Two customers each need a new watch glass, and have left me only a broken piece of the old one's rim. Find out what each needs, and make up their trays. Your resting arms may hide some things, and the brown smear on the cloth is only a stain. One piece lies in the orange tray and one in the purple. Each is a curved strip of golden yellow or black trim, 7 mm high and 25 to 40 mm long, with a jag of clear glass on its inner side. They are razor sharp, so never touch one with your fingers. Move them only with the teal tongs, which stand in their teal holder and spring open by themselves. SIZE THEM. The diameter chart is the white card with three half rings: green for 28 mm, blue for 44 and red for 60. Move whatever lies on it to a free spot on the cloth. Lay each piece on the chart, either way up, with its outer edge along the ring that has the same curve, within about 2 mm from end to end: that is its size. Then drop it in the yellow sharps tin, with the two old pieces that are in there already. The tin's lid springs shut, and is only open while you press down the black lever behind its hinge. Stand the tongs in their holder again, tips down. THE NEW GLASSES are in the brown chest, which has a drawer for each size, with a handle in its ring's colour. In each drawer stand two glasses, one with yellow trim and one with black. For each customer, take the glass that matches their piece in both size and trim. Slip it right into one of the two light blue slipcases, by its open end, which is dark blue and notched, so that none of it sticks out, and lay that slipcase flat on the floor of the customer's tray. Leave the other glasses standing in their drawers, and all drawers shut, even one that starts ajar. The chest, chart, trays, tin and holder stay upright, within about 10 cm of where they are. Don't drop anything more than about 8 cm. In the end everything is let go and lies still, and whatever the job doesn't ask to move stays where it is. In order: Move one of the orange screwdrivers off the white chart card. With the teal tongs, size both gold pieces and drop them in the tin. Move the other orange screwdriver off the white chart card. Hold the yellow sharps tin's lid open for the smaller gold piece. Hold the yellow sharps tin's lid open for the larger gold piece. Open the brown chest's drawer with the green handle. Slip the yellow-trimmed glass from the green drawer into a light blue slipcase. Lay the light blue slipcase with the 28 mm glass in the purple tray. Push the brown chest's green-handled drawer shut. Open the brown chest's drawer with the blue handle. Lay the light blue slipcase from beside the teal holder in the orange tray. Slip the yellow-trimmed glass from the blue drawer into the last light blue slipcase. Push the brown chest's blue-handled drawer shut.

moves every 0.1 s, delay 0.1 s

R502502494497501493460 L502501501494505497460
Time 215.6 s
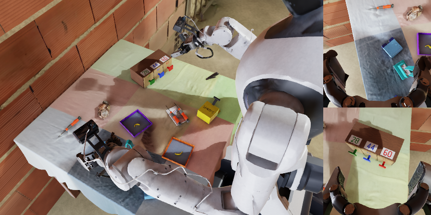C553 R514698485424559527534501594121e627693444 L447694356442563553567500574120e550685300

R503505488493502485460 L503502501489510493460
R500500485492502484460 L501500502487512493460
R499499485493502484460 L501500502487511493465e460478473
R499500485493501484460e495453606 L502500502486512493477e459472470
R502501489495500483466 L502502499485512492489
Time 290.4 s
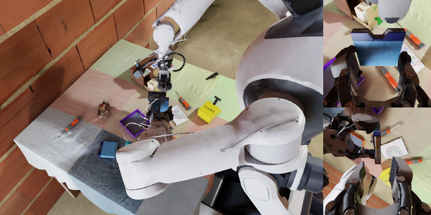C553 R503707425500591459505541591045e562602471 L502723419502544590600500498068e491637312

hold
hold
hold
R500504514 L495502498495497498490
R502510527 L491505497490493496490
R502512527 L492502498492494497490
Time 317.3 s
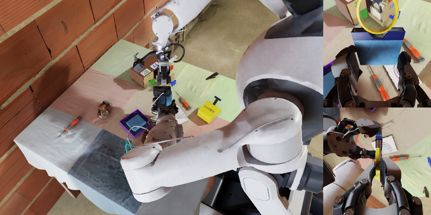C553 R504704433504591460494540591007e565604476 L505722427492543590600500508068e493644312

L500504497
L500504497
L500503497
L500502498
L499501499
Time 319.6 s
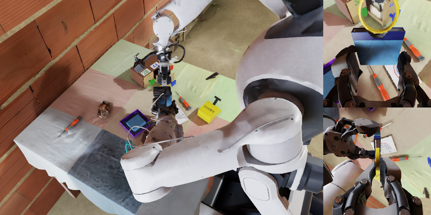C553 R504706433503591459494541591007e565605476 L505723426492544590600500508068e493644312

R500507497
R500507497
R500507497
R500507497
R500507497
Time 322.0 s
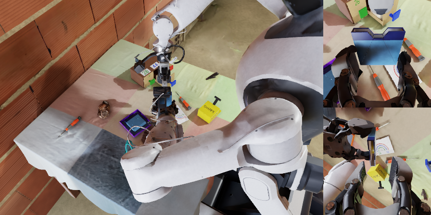C553 R503709438501592460495540592045e566606477 L506723425494547588600500507068e493642312

R509514520508512503500 L506505472484507503490
R509512511509515503500 L507505471483507504490
R510509504509515504500e514497512 L507505470482507504490
R511511505510516504500e514501513 L507504471483507504490
R511510502509515504500 L507504471483507504490e498483494
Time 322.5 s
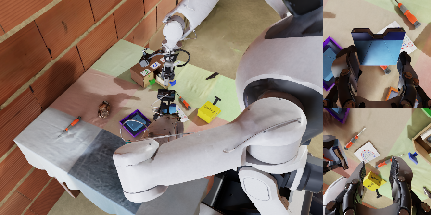C553 R507715446486597478519524595045e572605483 L510727410500572569600506494068e490631309

R512511501508515504500 L507505471482507503490e499486496
R511511502509516504500 L507504472483507503490
R512512501509515504500 L506504472483507504490
R513513500509515504500 L508506470483508504490
R513513501508515503500 L509505472483508503490
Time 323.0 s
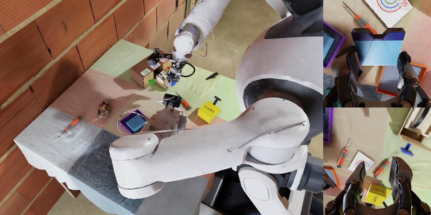C553 R511721449474597502545510589045e574609486 L513730395502590543597508479068e489624310

R513513500508515503500 L508505471482507503490
R511513501509516504500 L508505471482508504490
R511515499508515504500e489521494 L508506471483508504490
R510516499508515503500e483515487 L508506471482508503490e498500515
R505524502506508502500 L507505474484507503490e499502514
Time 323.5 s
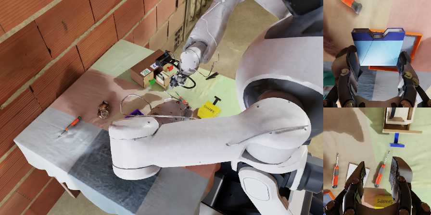C553 R515726452470592526568501573045e572620486 L517733379500599511593504464068e488619317

R502535502 L507504480487505502490
R502534504e487510488 L505504483490504502490
R498522507e486498487 L502503491495502501490
R490510512 L500501497
R479504522
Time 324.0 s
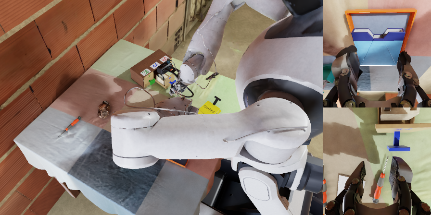C553 R513738454471592527569501572045e566623480 L519734373498600498591501459068e488620321

R475504525
R482501519e492492491
R482501518e491493490
R478502523
R482500520
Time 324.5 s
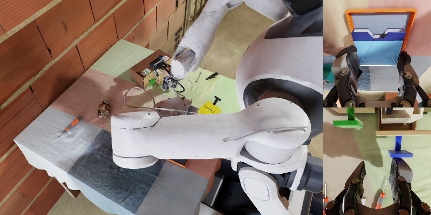C553 R503740464471592526569501572045e563622478 L519734373498600498591501459067e488620322

R489502513
R490504509
R493503507
R498502502
R501491499
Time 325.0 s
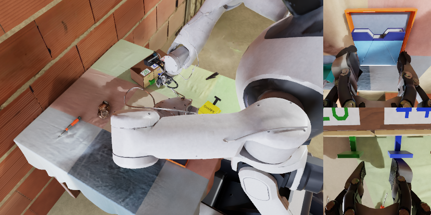C553 R499741467471592527570501572045e563621477 L519734373498600498591501459067e488620322

R503481497
R504474496
R504475495e502476500
R503478496e501478497
R502482497
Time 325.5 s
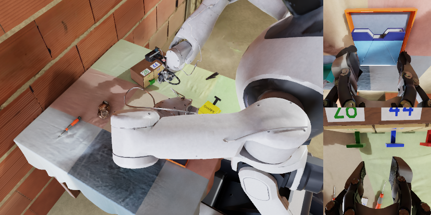C553 R501731466471592527570501572045e564614478 L519734373498600498591501459067e488620322

R501489498
R502492498
R502492498e498488495
R501491498e497487493
R501492500
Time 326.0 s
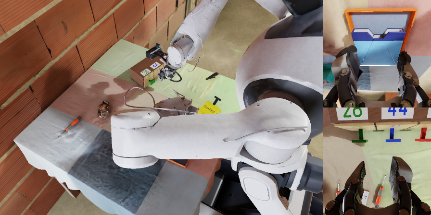C553 R502726465470592527570501572045e565608477 L519734373498600498591501459067e488620322

R502494499
R502494498
R502493499
R500495500e497491493
Re496493493
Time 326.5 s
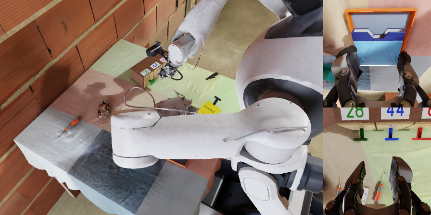C553 R503723464470592527570501572045e565605476 L519734373498600498591501459067e488620322

hold
hold
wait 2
L501506500
L502511500
L503512500
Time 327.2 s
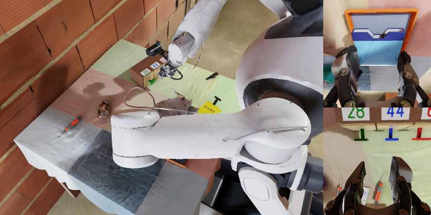C553 R503723464470592527569501572045e564604474 L519736373498600498591501459067e488621322

L503509500
L502505500
L501505500
L500506501
L501507500
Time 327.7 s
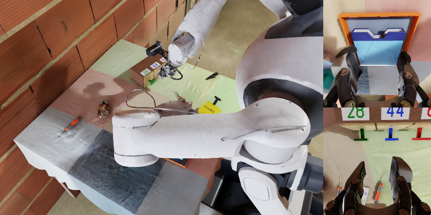C553 R503723464471592527569501572045e564604474 L520740373498600498591501459067e488623324

L501507500
L501506500
L500503501
hold
hold
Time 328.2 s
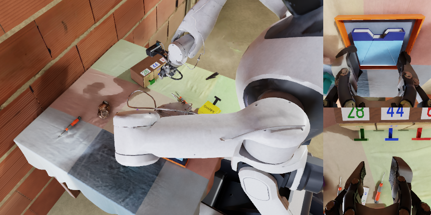C553 R503723464471592527569501572045e564604474 L520742373498600498591501459067e488625324

hold
hold
L501500500501500499514
L500500500501500499507
L500500499500500500506
hold
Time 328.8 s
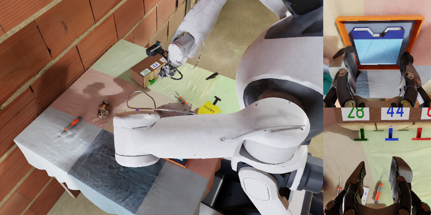C553 R503723464471592527569501572045e564604474 L520742373498600498591501459075e488624324

hold
hold
L500487499
L500474499
L496460496
L494453493
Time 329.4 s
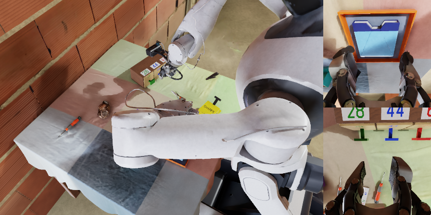C553 R503723464471592527569501572045e564604474 L520733372499600497591500459075e488620320

L493457492
L493464493e505484469
L496480496e504495479
L498493501
hold
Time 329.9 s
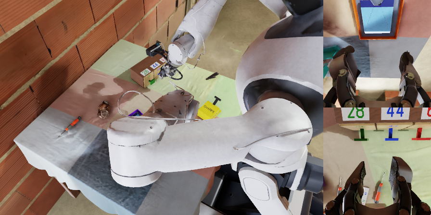C553 R503723464471592527569501572045e564604474 L518720369498600498591501459075e489612310

hold
hold
hold
hold
hold
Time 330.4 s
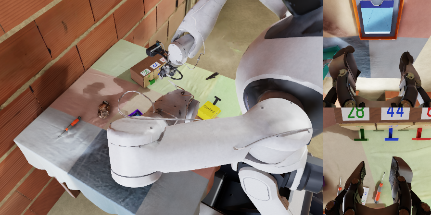C553 R503723464471592527569501572045e564604474 L518719369498600498591501459075e489612310

hold
hold
hold
hold
hold
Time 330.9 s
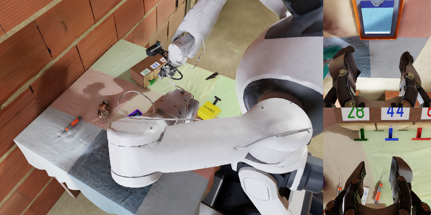C553 R503723464471592527569501572045e564604474 L518719369498600498591501459075e489612310

hold
hold
hold
hold
hold
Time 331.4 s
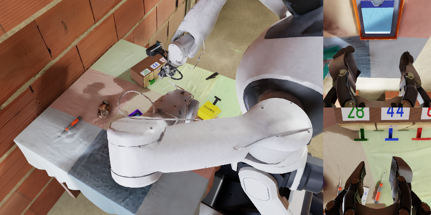C553 R503723464471592527569501572045e564604474 L518719369498600498591501459075e489612310

done
